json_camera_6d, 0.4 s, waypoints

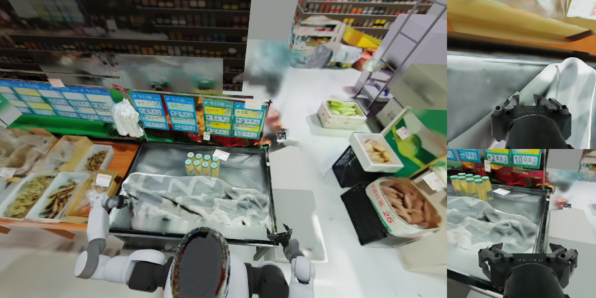R 306 456 1087, -15 -27 95, 98 -15 11, 102. L -713 389 1350, 0 24 97, 3 -97 24, 33. Camera 1323, 1 -63 -77
{"right": {"position": [0.306, 0.456, 1.087], "rotation": [-0.113, -0.950, -0.290, 0.982, -0.152, 0.115], "gripper": 0.102}, "left": {"position": [-0.713, 0.389, 1.350], "rotation": [-1.000, -0.024, 0.008, 0.025, -0.970, 0.243], "gripper": 0.033}}

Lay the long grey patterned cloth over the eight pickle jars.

{"right": {"position": [0.306, 0.456, 1.087], "rotation": [-0.113, -0.950, -0.290, 0.982, -0.152, 0.115], "gripper": 0.102}, "left": {"position": [-0.713, 0.399, 1.348], "rotation": [-1.000, -0.024, 0.008, 0.025, -0.968, 0.251], "gripper": 0.018}}
